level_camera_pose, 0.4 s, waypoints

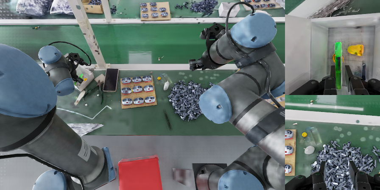R 236 507 378, -4 93 37, 100 0 8, 40. L -399 725 456, -10 97 22, 85 20 -49, 17. Camera 759, -1 90 44, 100 1 0
R559627344496593537600500508040 L400681364490597522585520451017

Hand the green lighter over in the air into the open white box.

R559627345496593537600500508040 L400678363490597522585520451018
